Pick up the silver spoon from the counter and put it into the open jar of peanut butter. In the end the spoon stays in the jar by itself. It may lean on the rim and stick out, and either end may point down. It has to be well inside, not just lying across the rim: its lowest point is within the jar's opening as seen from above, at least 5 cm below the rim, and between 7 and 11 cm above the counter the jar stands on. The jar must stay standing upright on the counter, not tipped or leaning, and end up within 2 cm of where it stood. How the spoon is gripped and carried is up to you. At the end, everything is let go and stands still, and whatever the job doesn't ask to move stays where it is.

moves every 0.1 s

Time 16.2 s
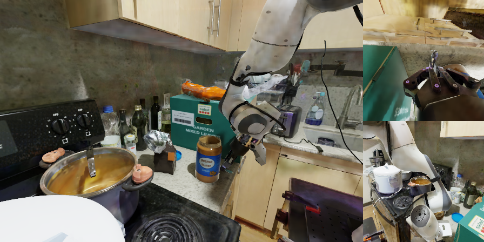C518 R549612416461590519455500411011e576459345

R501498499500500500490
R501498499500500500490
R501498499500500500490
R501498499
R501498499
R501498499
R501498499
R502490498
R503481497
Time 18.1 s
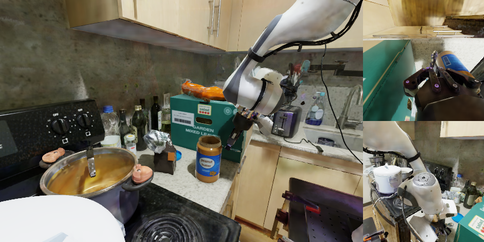C518 R553585416474595519448503415010e603442336

R509429482491507497490e606481470
R511420479488508496490e608484463
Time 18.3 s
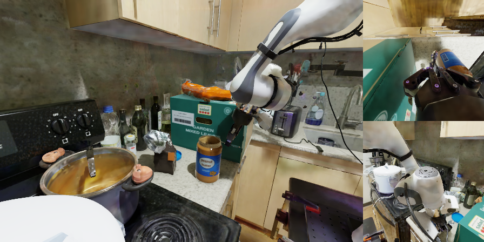C518 R552580415475595517448502415010e610440334

R515430480489507497490e593488465
R518442484493507497490e576492468
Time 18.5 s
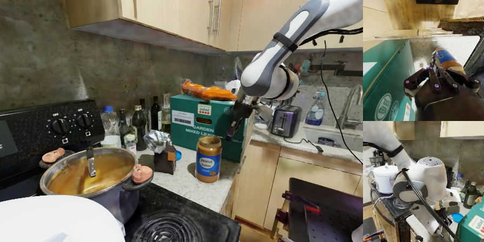C518 R553572414477596512447498415010e620438332

R517458489496507497490e554496474
R510477490498505499490
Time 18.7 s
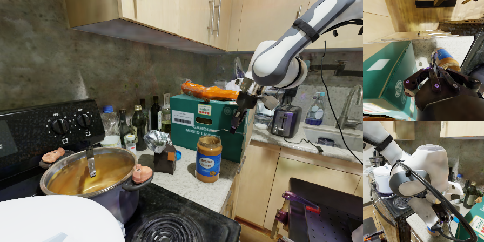C518 R556564413477597512444497417010e629437328

R504493489498503499490
R501502491498502498490
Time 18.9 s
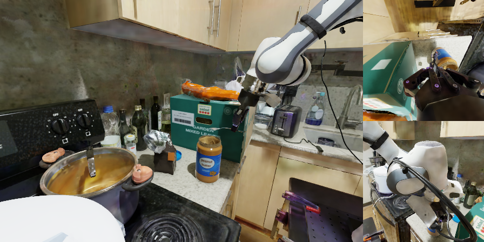C518 R556563412477597512444497417010e632437327

R500503493498502498490
R500502495498502498490
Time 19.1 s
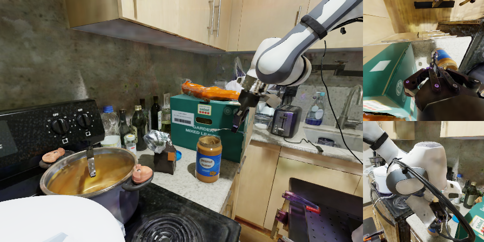C518 R557564412478597511444497417010e632437327

R499501497
R499500498
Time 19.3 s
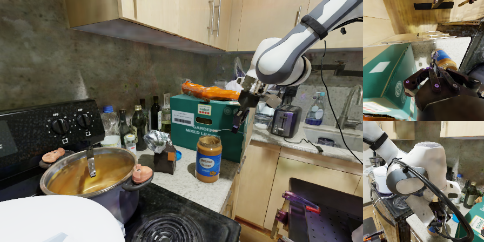C518 R557564411479597511443497418010e631437326

hold
hold
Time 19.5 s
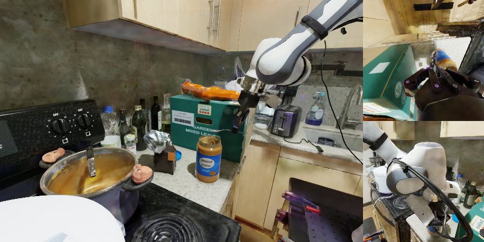C518 R557564411479597511442497418010e631437326

R498499501
R498498501
R498499501
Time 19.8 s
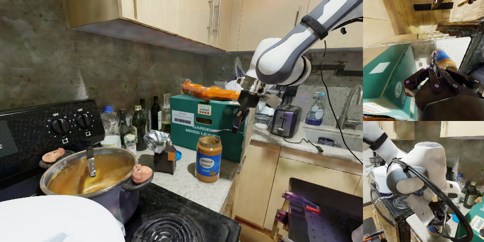C518 R557564411479597511442497418010e631437326

R498499501
hold
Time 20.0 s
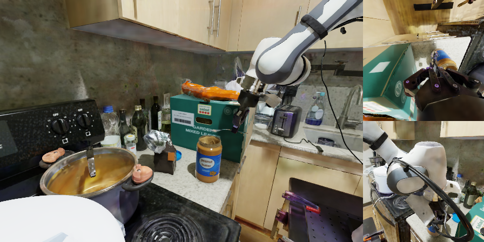C518 R556564411479597511442497418010e631437326

hold
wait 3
R497489493497500495490
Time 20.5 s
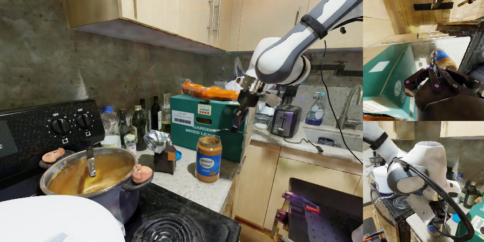C518 R556564411479597510443496418010e631437326

R492477486494499489490
R485459478490498482490
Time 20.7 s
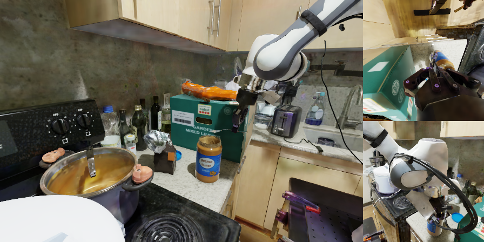C518 R555561408486599506443496418010e631437326

R480445473488497478490
R479445472487496475490
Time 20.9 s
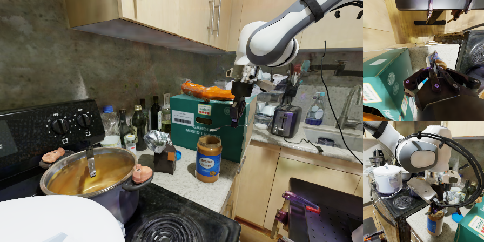C518 R553553403497600498444497417010e631437325

R479451473487496474490
R480476480486497473490
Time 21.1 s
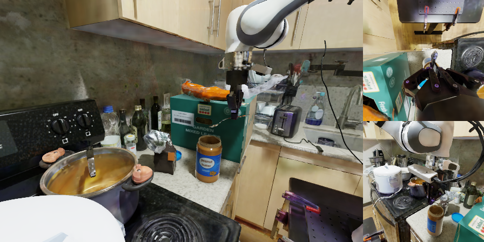C518 R550544397509599491446497416010e628437325

R479499487486497471490
R478527499486498473490
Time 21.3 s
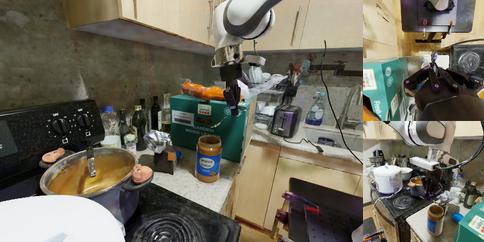C518 R549541394522596485447499415010e620438328

R476545506485499475490
R475555511486500477490
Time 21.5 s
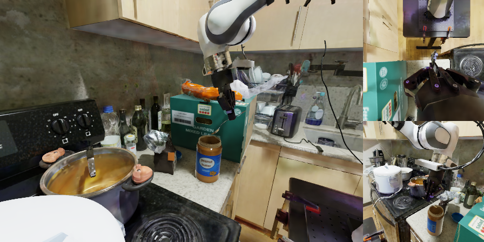C518 R547546394534592479447501415010e608440332

R476558514486499478490
R477553514487499482490
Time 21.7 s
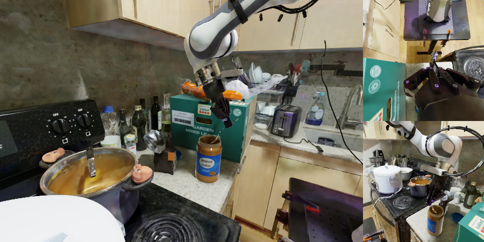C518 R545554395544586474446502416010e596445337

R478548513488499485490
R481538511489499489490
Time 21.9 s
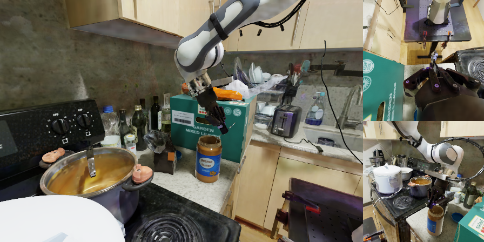C518 R543560396551581471447503415010e586451341

R484531510491499492490
R488521508493499496490
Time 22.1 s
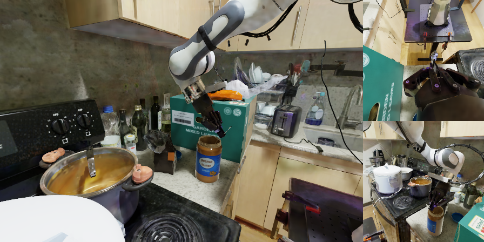C518 R541564397556577469447504415010e580455344

R491514505494500499490
R493509503495500501490
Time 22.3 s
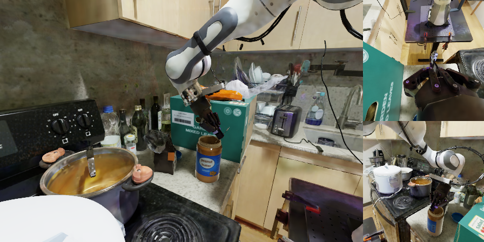C518 R541565398557576469448504415010e578458345

R495507501495500502490
R496507500496500502490
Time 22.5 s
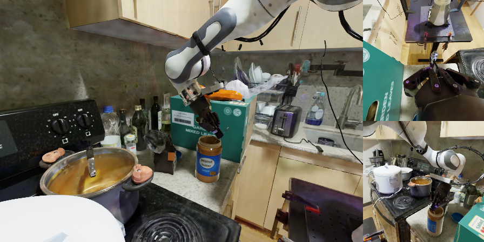C518 R540565398557576468448504415010e577458345

R497508499496500502490
R498508499496500502490
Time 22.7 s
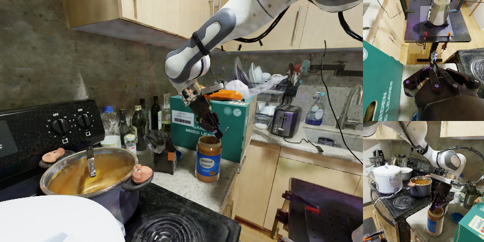C518 R540565398556576467448502415010e577458346

R499507500
R499504500
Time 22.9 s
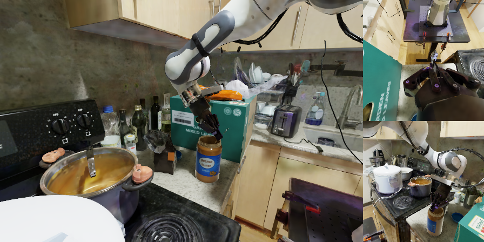C518 R540567398556575465447500415010e577459347

hold
hold
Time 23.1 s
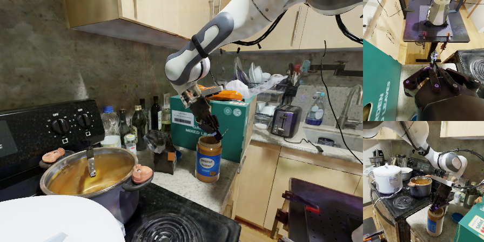C518 R540567398556575465448499415010e577459347

R499498499
hold
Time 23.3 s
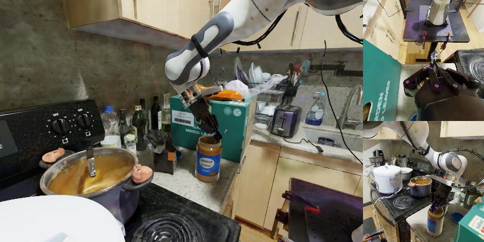C518 R539567398556575465448499415010e577460347

hold
hold
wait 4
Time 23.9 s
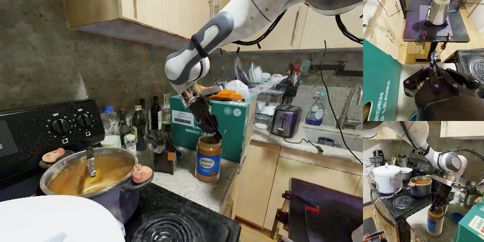C518 R539567398556575465448499415010e577460347

R501499499501500500527
R501499499501500500527
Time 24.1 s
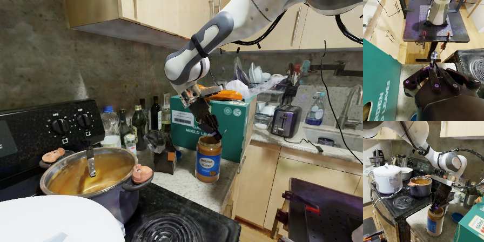C518 R539567398556575465448499415015e577459347

R501499499501500500526
R501499499501500500517
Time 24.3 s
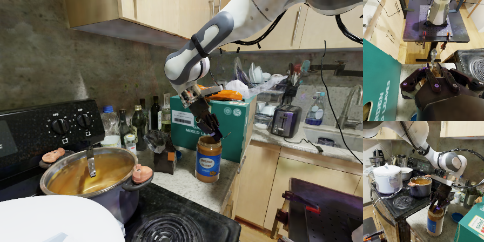C518 R539567398556576465448499415033e577459347

R501499499501500500507
hold
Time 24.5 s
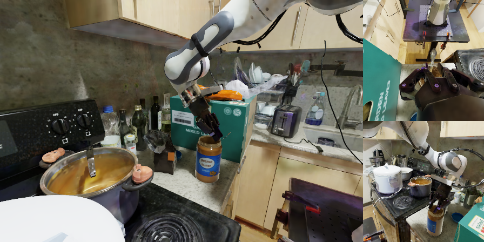C518 R539566398555576465448499415037e577459347

hold
R502501500
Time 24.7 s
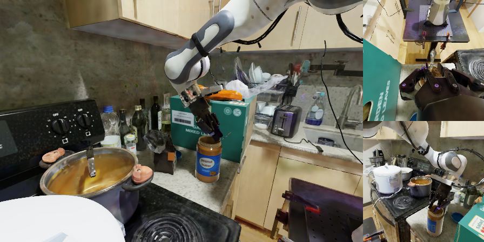C518 R539566398556576465448499415037e577459347

R502501501
R501501501
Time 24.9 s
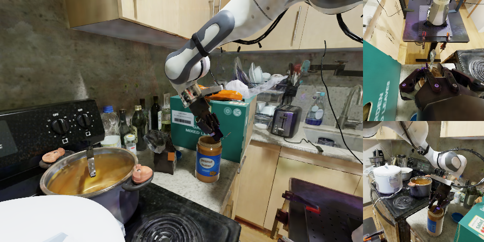C518 R539566398556575465448499415037e577459347

R501501502
R500501502
R497495504
R494490506
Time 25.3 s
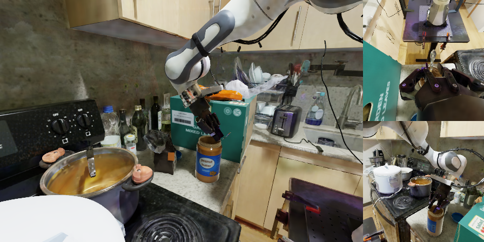C518 R539566398556576465447500415037e577459347

R489480509500500500507
R485472511500500500507
